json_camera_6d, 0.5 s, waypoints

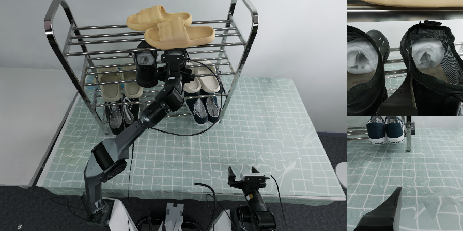R 296 235 808, 0 -54 84, 100 2 2, 95. L 6 -181 718, 6 -59 80, 100 7 -3, 72. Camera 907, 3 -57 -82
{"right": {"position": [0.296, 0.235, 0.808], "rotation": [0.030, -0.844, -0.535, 1.000, 0.025, 0.018], "gripper": 0.095}, "left": {"position": [0.006, -0.181, 0.718], "rotation": [0.039, -0.803, -0.595, 0.997, 0.068, -0.027], "gripper": 0.072}}

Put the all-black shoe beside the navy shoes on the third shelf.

{"right": {"position": [0.296, 0.235, 0.808], "rotation": [0.029, -0.844, -0.536, 1.000, 0.024, 0.017], "gripper": 0.095}, "left": {"position": [0.002, -0.187, 0.733], "rotation": [0.052, -0.803, -0.594, 0.998, 0.068, -0.004], "gripper": 0.033}}
